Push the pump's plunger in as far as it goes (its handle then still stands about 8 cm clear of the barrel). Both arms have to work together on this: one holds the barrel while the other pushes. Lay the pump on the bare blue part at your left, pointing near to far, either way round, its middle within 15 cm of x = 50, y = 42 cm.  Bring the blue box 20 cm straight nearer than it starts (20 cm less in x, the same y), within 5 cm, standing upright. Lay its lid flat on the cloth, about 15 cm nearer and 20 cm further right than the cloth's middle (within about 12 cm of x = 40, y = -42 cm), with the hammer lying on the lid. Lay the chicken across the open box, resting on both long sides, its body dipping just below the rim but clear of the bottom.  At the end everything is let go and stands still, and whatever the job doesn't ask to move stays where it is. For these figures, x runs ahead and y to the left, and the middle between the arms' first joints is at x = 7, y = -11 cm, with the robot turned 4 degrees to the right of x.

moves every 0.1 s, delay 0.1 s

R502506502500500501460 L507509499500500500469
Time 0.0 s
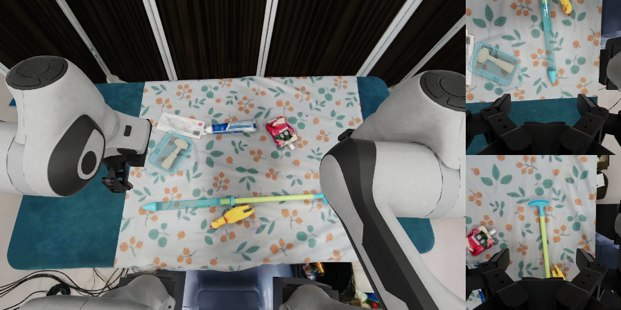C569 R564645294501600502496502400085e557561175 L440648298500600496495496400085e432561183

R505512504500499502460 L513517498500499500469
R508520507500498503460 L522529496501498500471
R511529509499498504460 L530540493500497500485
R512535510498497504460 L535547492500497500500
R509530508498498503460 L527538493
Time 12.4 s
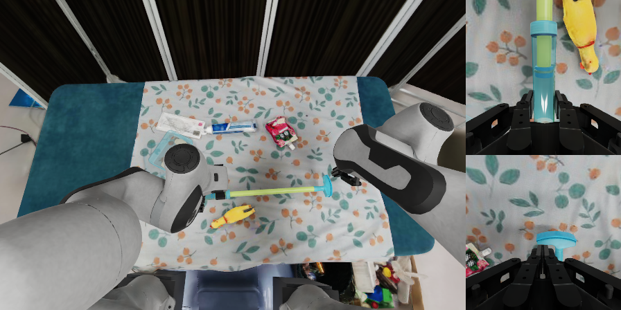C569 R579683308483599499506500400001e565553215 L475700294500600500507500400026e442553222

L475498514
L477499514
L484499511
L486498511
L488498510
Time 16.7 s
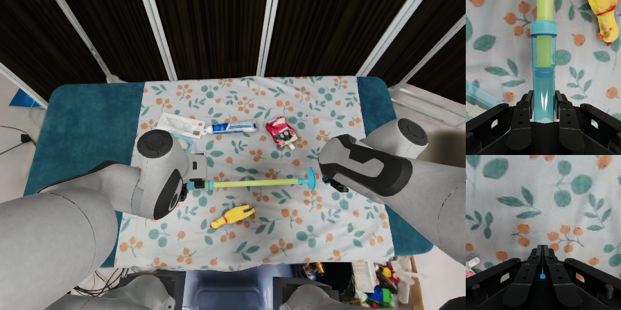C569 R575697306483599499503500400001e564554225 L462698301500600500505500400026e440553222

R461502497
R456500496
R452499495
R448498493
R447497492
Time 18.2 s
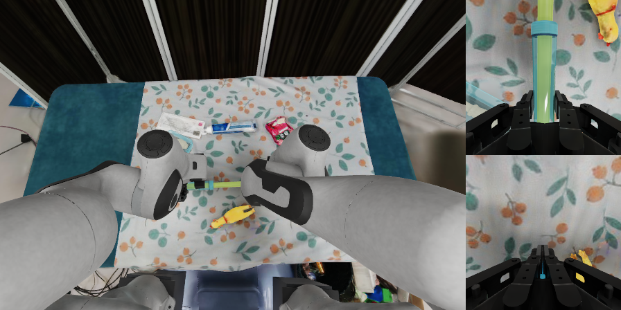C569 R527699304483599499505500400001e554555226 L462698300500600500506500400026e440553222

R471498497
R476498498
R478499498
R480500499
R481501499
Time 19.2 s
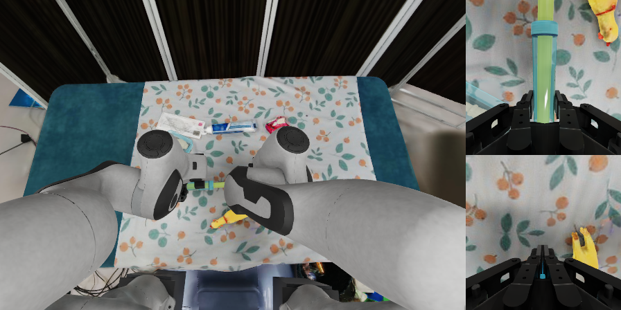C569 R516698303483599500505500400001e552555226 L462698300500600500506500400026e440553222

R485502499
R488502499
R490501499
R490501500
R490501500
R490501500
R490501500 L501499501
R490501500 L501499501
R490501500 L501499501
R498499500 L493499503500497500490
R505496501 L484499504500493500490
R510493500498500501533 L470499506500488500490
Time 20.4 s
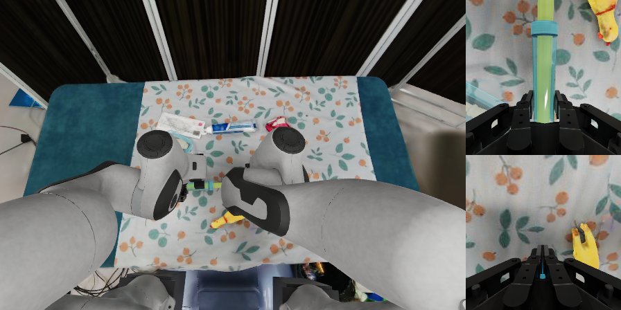C569 R514698303483599500504500400001e551555227 L462698300500600500506500400026e440553222

R514490499497502502533 L457500507500483500490
R513489499494506504533 L449500506499480500490
R511489498491509506519 L445501505499479501490
R507488497489510507507 L445501503499479501490
R505489497489511508500 L446501502499479501490
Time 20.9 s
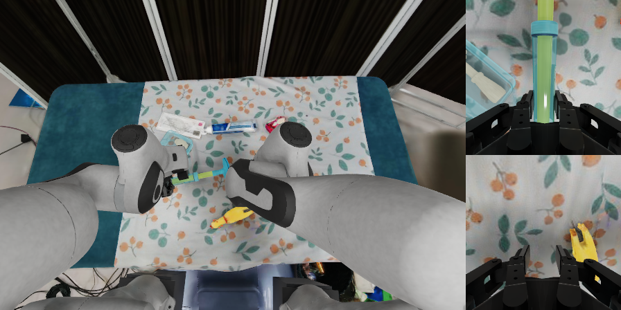C569 R516698303480598495497494400034e552555227 L448698304501600500525500403026e438553223

R503489498489512508500 L447502501499480502490
R502491498488512508500 L447502501499480502490
R502492498488513507500 L447502502499480502490
R501494498487513507500 L447503503499479501490
R500495499487513507500 L447503504498479501490
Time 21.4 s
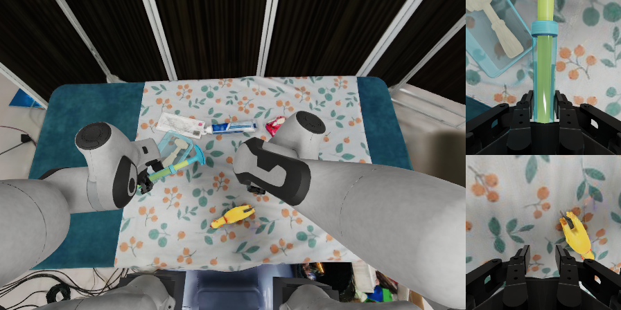C569 R516695302469594486483480404034e553555228 L431698306501600501547501412026e436553224

R500497499487513508500 L447503506498479501490
R500497500487513508500 L447503507498480501490
R500498500487513508500 L447504508498480501490
R500497500487513508500 L447504507498480501490
R499497500487513508500 L446504507497480501490
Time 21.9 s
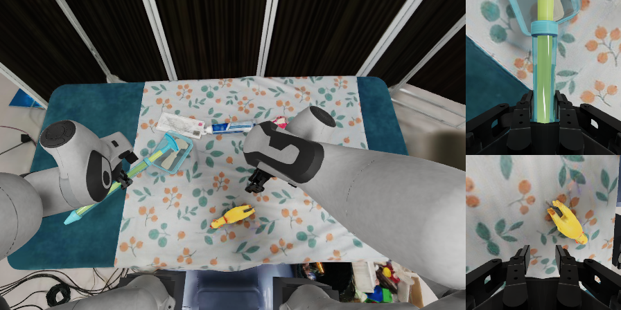C569 R514693301458588478470464412034e554556231 L413698308501600502567501426026e432554227

R499496500487513508500 L446504507497480501490
R499496500487514508500 L446504507497480501490
R499495500487514508500 L446504506497480501490
R499495500487513508500 L446504505497479500490
R499495500487513508500 L446504504496479500490
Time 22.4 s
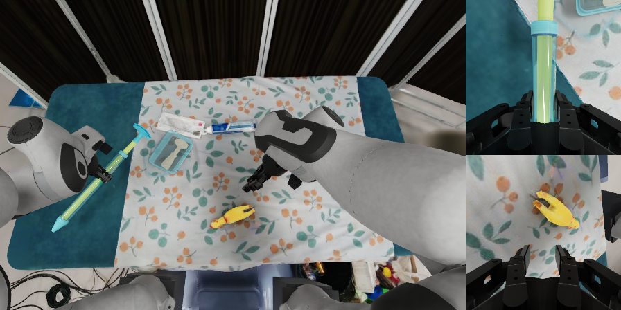C569 R513693300446580474459448425034e554557234 L395698311500600503583501444026e427555233

R499495500487513508500 L446503504496479500490
R499495500487513508500 L447503504496480500490
R499495500487513508500 L447503504496480499490
R499495500487513508500 L447503504497480499490
R499494500487513508500 L447503504497479499490
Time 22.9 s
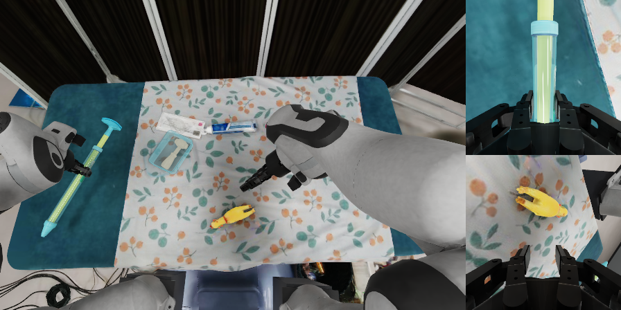C569 R511692300435571472453434442034e555558238 L377698313499600503594502465026e422557239

R500494501487513509500 L448503505497479498490
R500494501488514509500 L449502505497478498490
R500494501488514509500 L449506505497478498490
R500494500488514509500 L449509505498477498490
R499494499488513508500 L453519504498483498490
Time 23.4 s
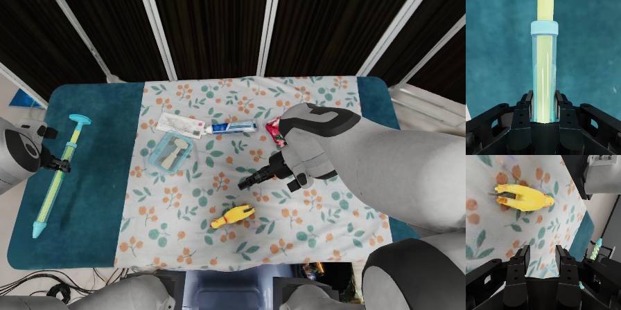C569 R509690300424561475451422461034e556559241 L359699316498600502599502488026e416560246

R500494498488512508500 L460526503497489498490
R501495497491509507500 L470525502497493498490
R501495496492508506500 L477525502498496498490
R502495496493507505500 L481522502499497498490
R501494496494507505500 L483518502
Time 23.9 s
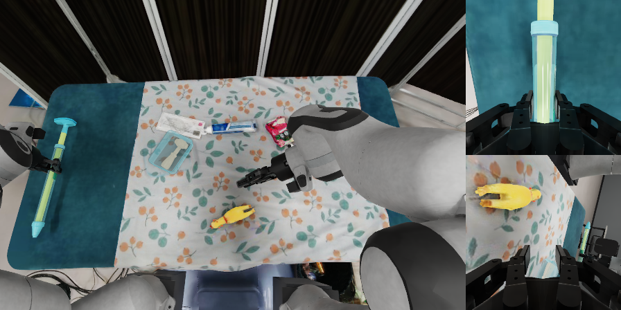C569 R508690300418552478452415478034e557560243 L348707317499600500600501500026e409566255

R502494496495506505500 L484515501
R502494496496505505500 L486512501
R503495496497504504500 L489507501
R503495496497504504500 L492506500
R503495496497504504500 L494507500
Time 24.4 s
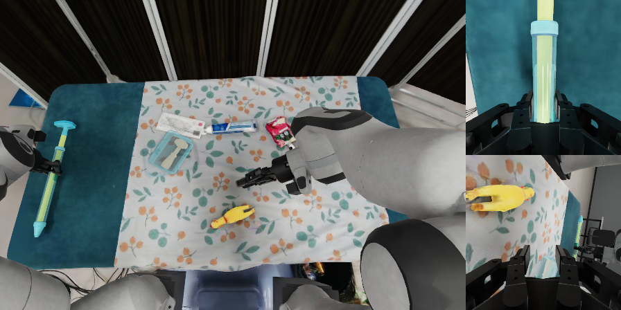C569 R507689300415549481453413485034e557560244 L345712317499600499600501501026e406570259

R503495496496504504500 L494508500
R503495496496505504500 L494509499
R503495497496504504500 L494508499
R503495497498503504500 L494506499
R503495497499502503500 L494503500
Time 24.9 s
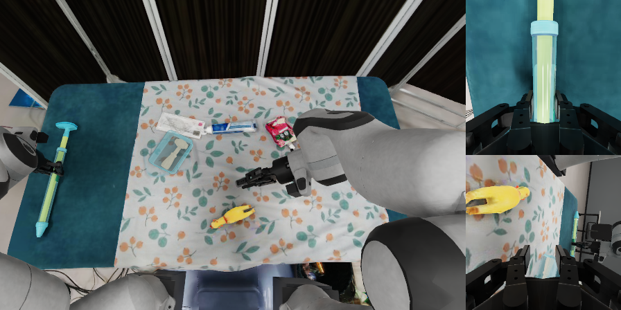C569 R507689300413546483455411491034e557560244 L345715317499600499600501501026e405571260

R503496497499502503500 L494500500
R503496497499501503500 L494499500
R503496497 L494499500
R503497498 L495499499
R502498499 L495500499
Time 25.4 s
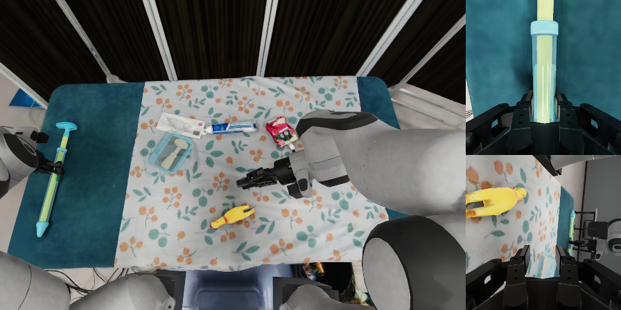C569 R507688300412544483457410493034e558560244 L344716318499600500600501501026e404572261

L497500498
hold
hold
L502500500
L502500501
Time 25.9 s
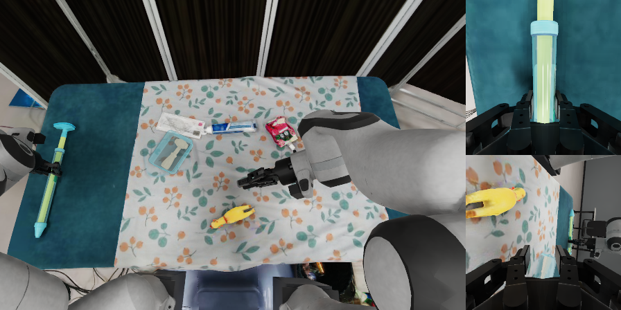C569 R508688299411543483457410493034e558560244 L343716317500600500600500501026e403572260

hold
hold
hold
hold
L500500499500500500529
L500500499500500500529
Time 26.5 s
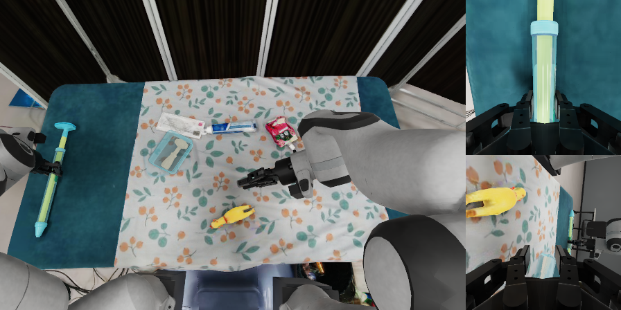C569 R508688299411543483457410492034e558560244 L343716317501600500600499501026e403572261

L500500499500500500529
L500500499500500501520
L500500499500500501509
hold
hold
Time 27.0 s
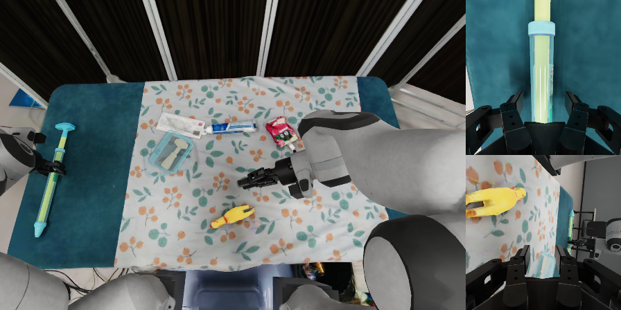C569 R508688299411543483457410492034e558560244 L343716317501600500600499501054e403572261

hold
hold
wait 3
L500487499
L501474499
L506458500
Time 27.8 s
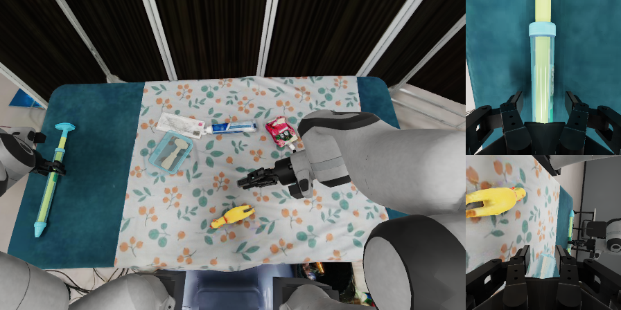C569 R508688299411543483457410492034e558560244 L343715318500600500600500501054e404572260

L513444500499501499500
L528448501498503499500
L541457501497504499500
L550473501497505500500
L555486500496505500500
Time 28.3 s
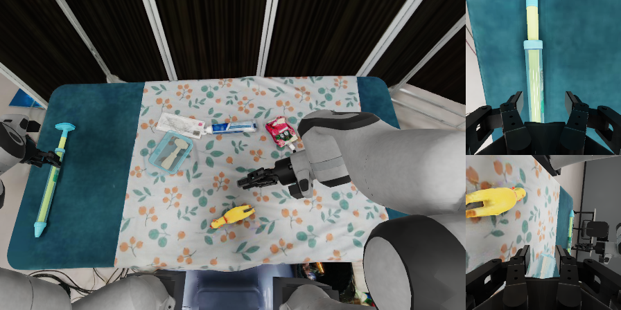C569 R508688299411543483457410492034e558560244 L348702321500600500600500497054e410566255

L554492499496505500500
L552494499496505501500
L550493500496505501500
L550491501497505501500
L549490502497506501500
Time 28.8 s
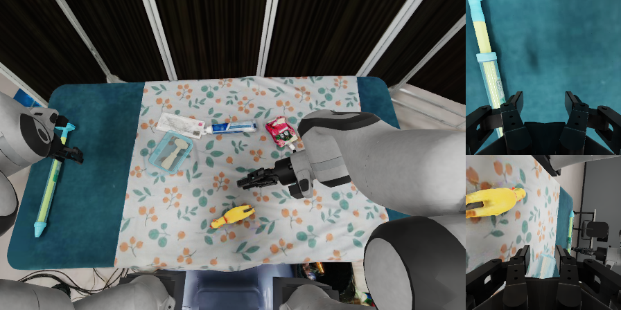C569 R508688299412543483457410492034e558560244 L367701324499600497599500489054e417563252

L549489502497506501500
L549489502497506501500
L549489501496505501500
L548489501496505501500
L547490501496505501500
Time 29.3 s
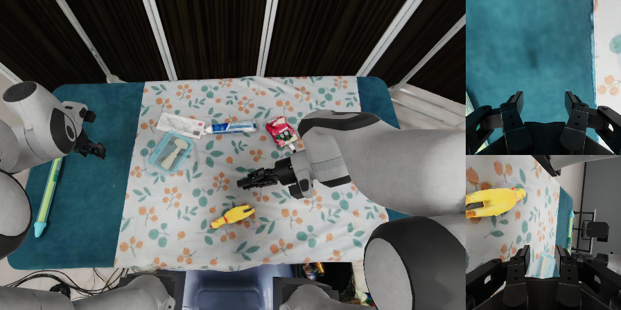C569 R508688299412543483457410492034e558560244 L385700328499600494598500481054e422561251

L547490501497505502500
L546490501497505502500
L546490500497505502500
L546489500496506502500
L545489501496506502500
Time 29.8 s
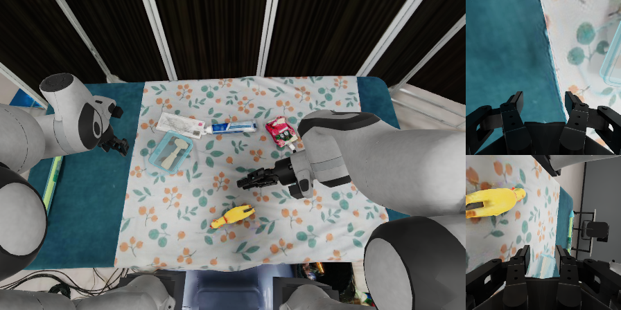C569 R508688299412543483457410492034e558560244 L403700332498600492596500473054e427560251

L544489502496505502500
L543489503497505502500
L542489505497505503500
L542489507497505503500
L542489508496505503500
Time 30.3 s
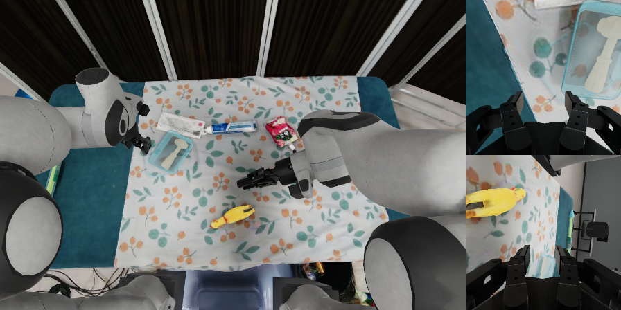C569 R508688299412543483457410492034e558560244 L421699334497599489594499465054e431560251

L541490509496505503500
L536491509496505503500
L527494508497504503500
L521496508497503503500
L516499507497502503500
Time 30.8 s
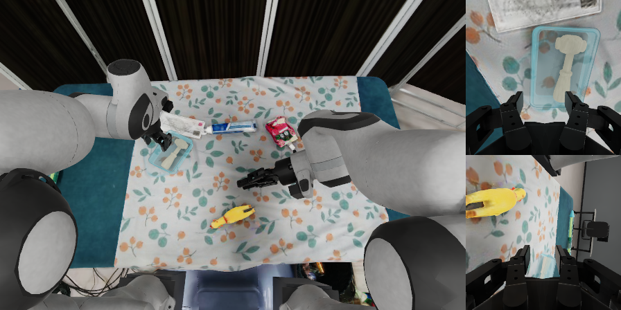C569 R508688299412544483457410492034e558560244 L437696336496599487591499459054e435560251

L513500507497502503500
L512500507497501503500
L510500507497501503500
L508499506498501503500
L507499506498501503500
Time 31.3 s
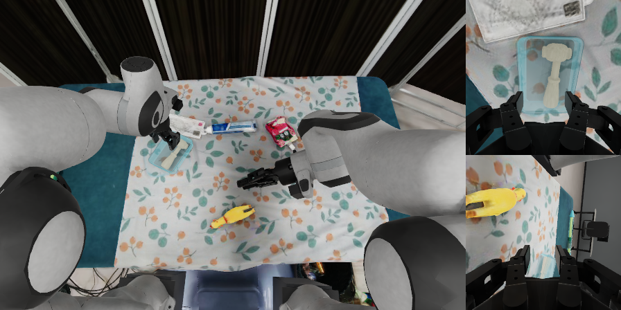C569 R508688299412544483457410492034e558560244 L443696337495599486590499456054e437561253

L507498505498500503500
L507498505498500503500
L505498505498500503500
L502499505498500503500
L499499504498500503500
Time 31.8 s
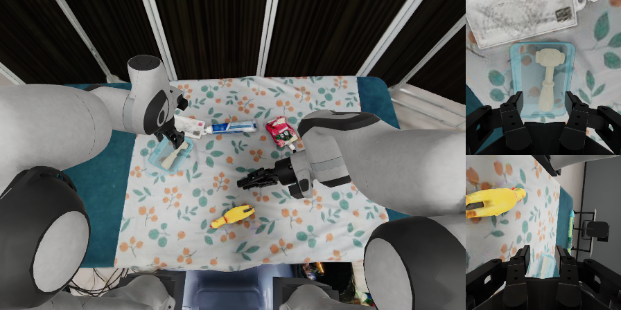C569 R508688299412544483457410492034e558560244 L446696338495599486589499455054e437561254

L498499503498499503500
L498499503498499503500
L498499503498499503500
L499499504
L499500503
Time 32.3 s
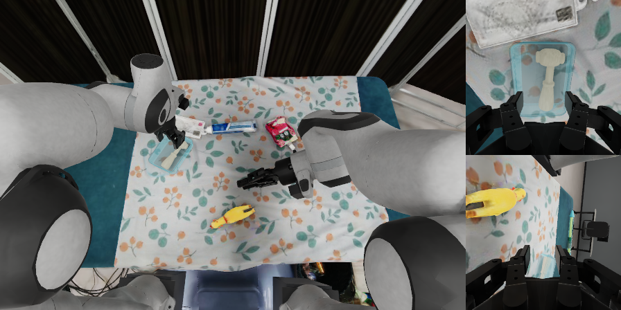C569 R508688299412544483457410492034e558560244 L446696339493599485589500455054e437562254

L498500502
L498500500
L498500499
hold
hold
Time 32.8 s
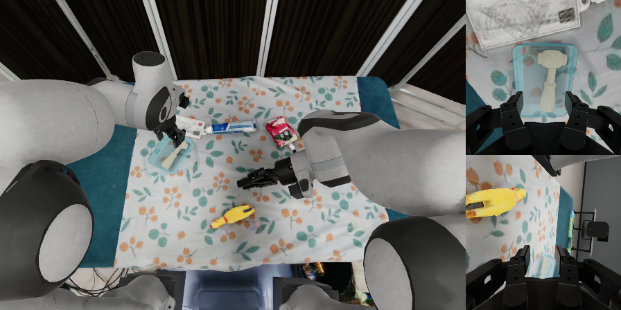C569 R508688299412544483457410492034e558560244 L446696339492598484589500455054e437562255

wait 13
L505502509
L511504519
L518508532
L524512543
L527517550
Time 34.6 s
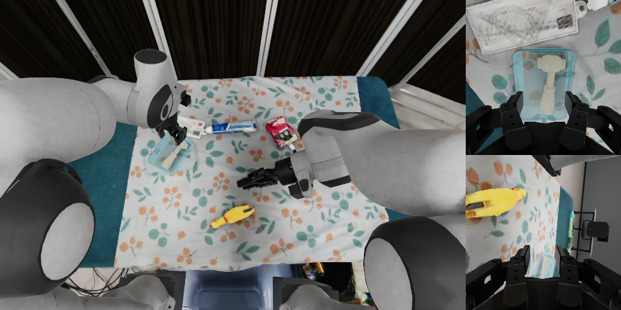C569 R508688299412544483457410492034e558560244 L448695342492599485589500455054e438563257

L528521553
L524527548
L520532543
L513537530
L508539521
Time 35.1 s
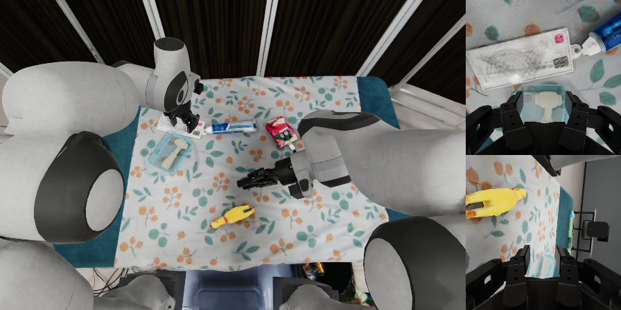C569 R508688299412544483457410492034e558560244 L456701356492599485589500454054e440571269

L502534509
L498529503
L493519496
L489512491502497500500
L486507486502494500500
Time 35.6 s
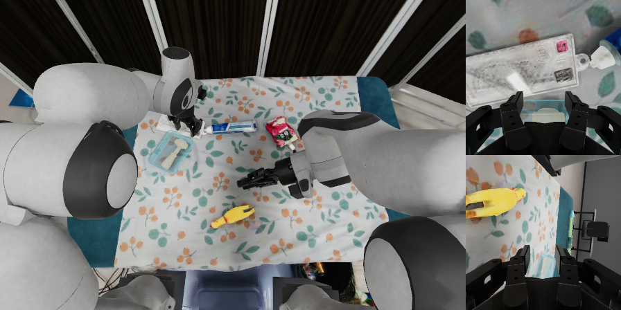C569 R508688299412544483457410492034e558560244 L456711357492598483589499454054e441577275

L483504481502490500500
L483501477502487500500
L483498475502485500500
L485498473501485499500
L487498472501484498500
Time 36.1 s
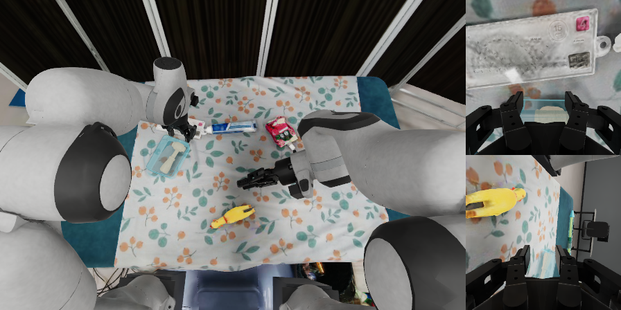C569 R508688299412544483457410492034e558560244 L451714350492598482593501464054e440575273

L489497472502484498500
L490497471502484498500
R489503500500502500500 L491497471502485498500
R478506501 L492496470502485498500
R465509502500505500500 L493496470502486498500
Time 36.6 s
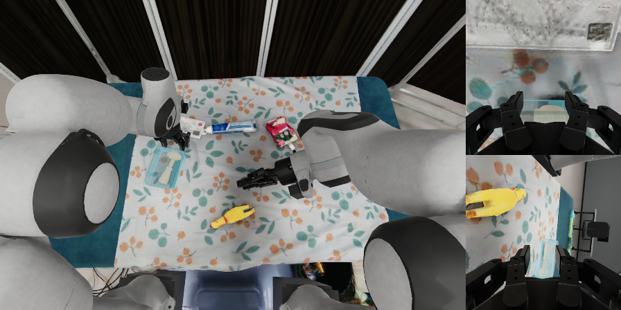C569 R507688299412544483457410492034e557560244 L446714341495598481598501480054e438570268

R454511502500507501500 L493496470502486498500
R450514501500507501500 L494496470502487498500
R450516500499507501500 L495496470502487498500
R452518501499508501500 L496496471502488499500
R453520503499508501500 L497496471502488499500
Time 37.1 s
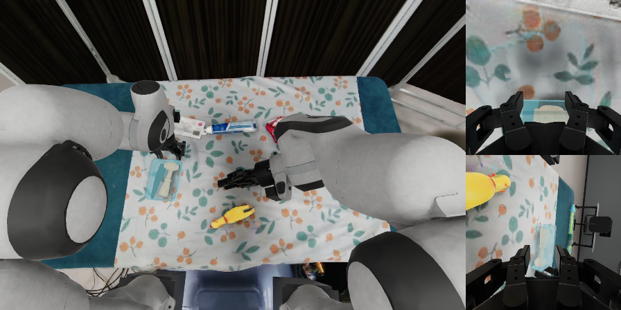C569 R491689300411545488456411494034e553560244 L444714330498598481600501494054e437566262

R455524503499508501500 L499496471502489499500
R459526504500507501500 L500496473502490498500
R469524505500505502500 L500496479502492498500
R474526507501504502500 L501496481502494498500
R479527508501503502500 L501496484502494499500
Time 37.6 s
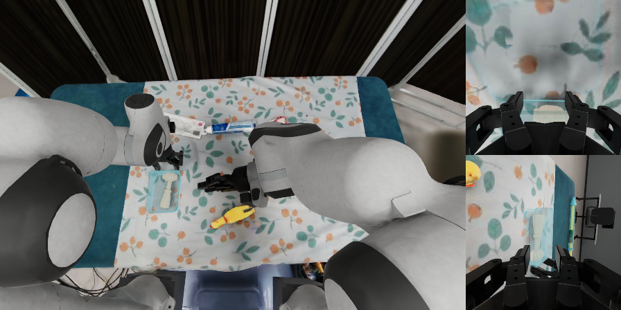C569 R477693298411545493455411498034e547562246 L443714320499598481600501503054e437563257

R481527509501503502500 L501496485502494499500
R483525508 L501496488502495499500
R485524507 L502496489502496499500
R487522507 L503496491502496499500
R488521506 L503497491502496498500
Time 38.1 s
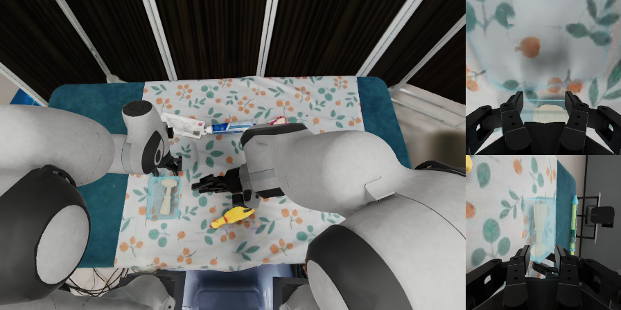C569 R472698299411545493455410498034e544565250 L442714315500598481600501505054e437561254

R488520506 L504497491502497498500
R488520506 L504497491502497498500
R488520505 L504497492502497499500
R490518505 L505496495502497499500
R492516505 L505496497502497499500
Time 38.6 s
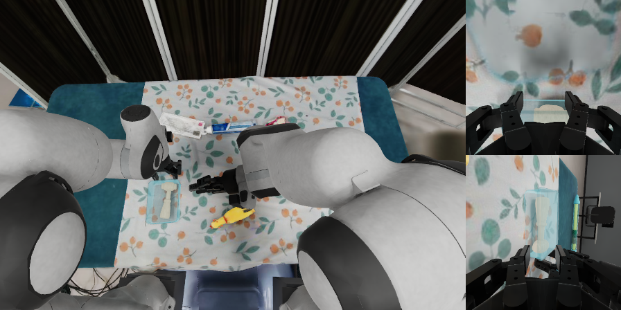C569 R470700299411544493456410498034e543567253 L442714312500598481600501506054e437561252

R493514506 L505496499502498499500
R494513506501503501500 L505497500502498499500
R495512505 L504497501502498499500
R497509503 L504497501502498499500
R499505502 L503497501502498499500
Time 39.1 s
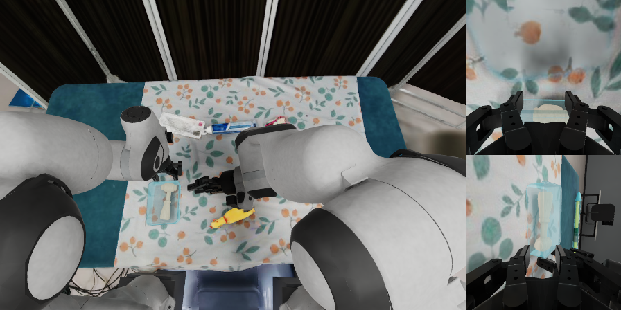C569 R468703300410544495456410498034e542568255 L443714312500598481600501507054e437560252

R500501502 L502498500
R501497501
R501496501
R502496500
R502496499
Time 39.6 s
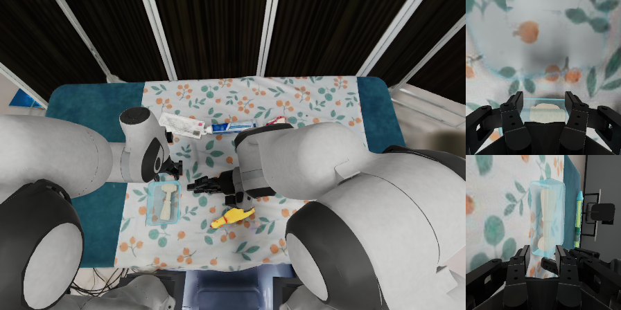C569 R467705300410544496456410499034e541570257 L444713311501598483600500508054e437560250

R502496499
R501496499
R501496498
R501496498
R501496498
R501497498
R501497498
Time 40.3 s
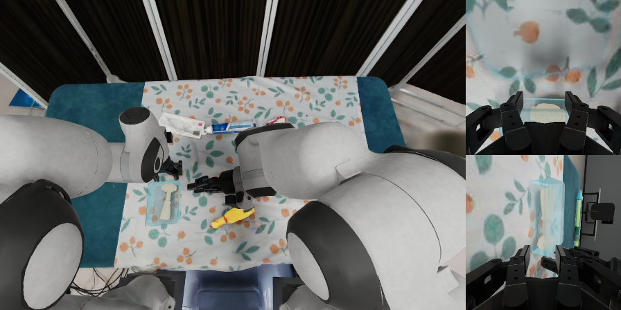C569 R467705301410544496456410499034e541570257 L443713311501598483600500508054e437560250

R501498498
R501499497
R501499498
hold
hold
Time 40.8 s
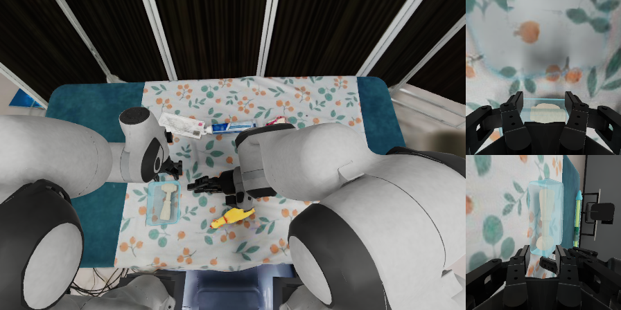C569 R468704300410544496456410498034e541569256 L444713311501598483600500508054e437560250

hold
hold
R492503499500499500500 L501500507499500499460
R484505499 L501499513499500499460
R477508498 L502499513493500499460
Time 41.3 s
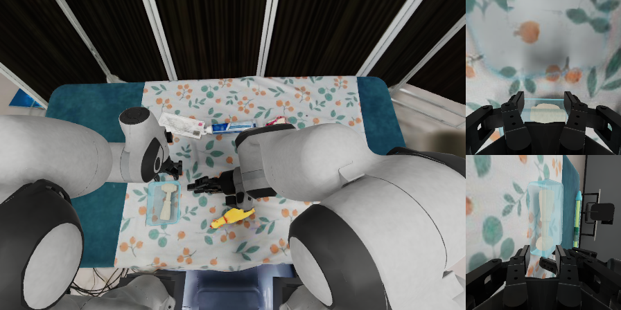C569 R467704300410544496456410498034e541569256 L444713312501599483600500509045e437560251

R474510500500498499500 L503500512487500499462
R475512502 L502502509485500498476
R477514504 L503505510483500498489
R480517505 L502507508482500498500
R484518506 L501508507483500498500
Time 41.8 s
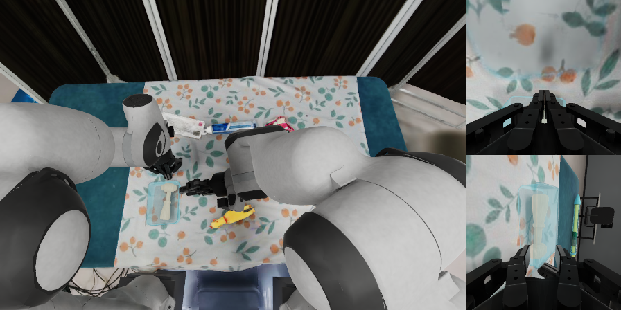C569 R461703298410544494456410496034e539569255 L445711313502595470600500510001e437562254

R485519506 L501507508483500498500
R485520506 L501507507483500497499
R484519506 L500506507483500497499
R486518506 L501505507481500497499
R489517505 L501505507479500497499
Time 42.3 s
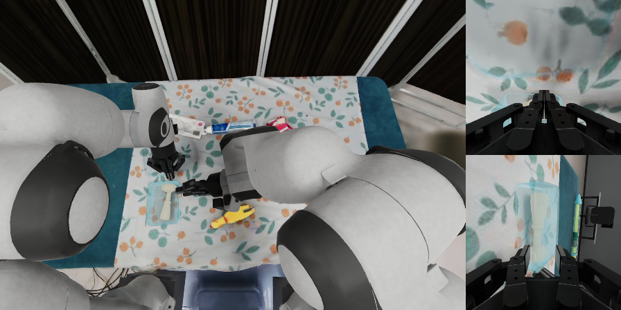C569 R458704298410544494456410497034e538570257 L447712313504588452599501510001e438567264

R491515506 L500505508484500497499
R493515506 L499505509490500497499
R493514506 L497505508495500498499
R493514506 L496501505497500498499
R493513505 L496498503498500498499
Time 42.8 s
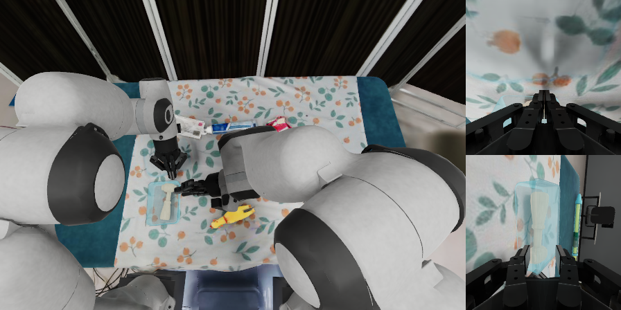C569 R457705298410544494456410497034e537572258 L448714314505580440599501510001e438573272

R495511503 L496496503
R498507502 L497497503
R500503501 L498499503
R502499501
R503496501 L502502500
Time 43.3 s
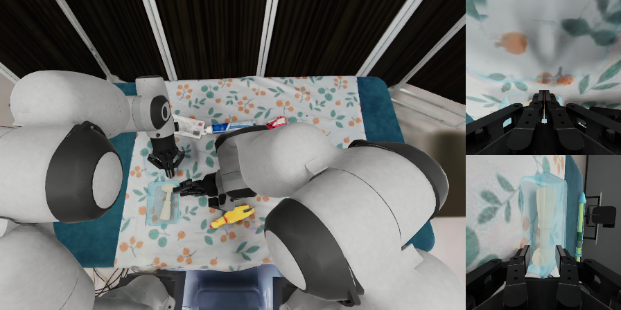C569 R455709299411544494456410498034e535575261 L446713315506579439599500510001e438574272

R502495500 L503503499
R501495499 L503502499
R501495498
R501495498
R501495498
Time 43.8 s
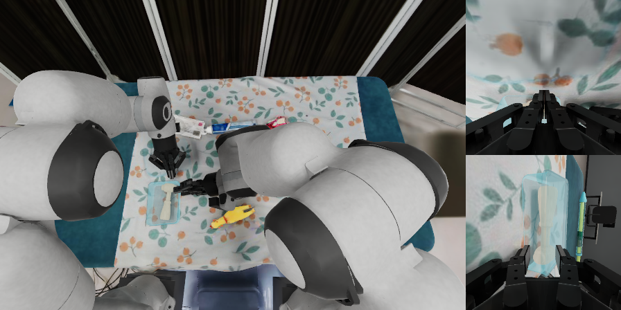C569 R455710300411544494456410498034e535575261 L447713314506579439600499510001e438574273

R501495499
R501495499
R502496498
R502498497
R502499497
R501500497
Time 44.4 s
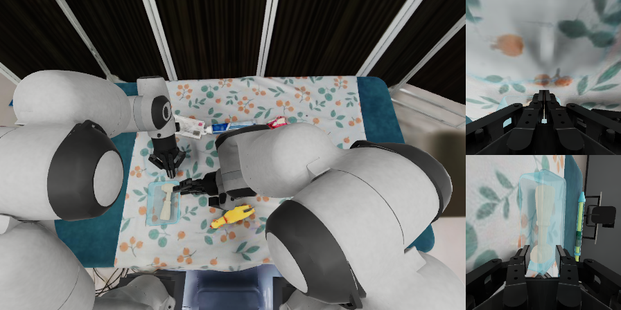C569 R455708300411544494456410497034e536574260 L447713315507579439600499510001e437574273

hold
hold
hold
hold
hold
R500500501500500501466
